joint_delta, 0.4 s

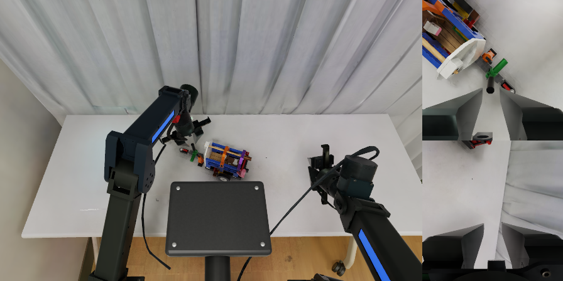R joints -14 72 32 -3 -18 74, 338 -272 211, 76 11 -64, 63 13 76, 26. L joints -17 143 123 -69 8 -41, 459 89 113, -2 -14 -99, -43 90 -12, 22. Camera 21 13 852, 52 1 -85, 2 -100 0

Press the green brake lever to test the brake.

R500500500500500500501 L557244115768516466501
